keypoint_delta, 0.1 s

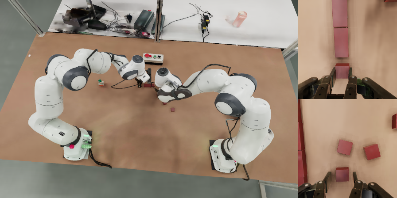R 96 1154 523, 0 100 0, 1 0 -100, 47. L -56 1157 617, 0 100 -1, 0 -1 -100, 28. Camera 1178, 1 92 39, 100 -2 0

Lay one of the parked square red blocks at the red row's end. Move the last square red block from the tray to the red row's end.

R521461493499501504500501495 L510504500500500527500500472
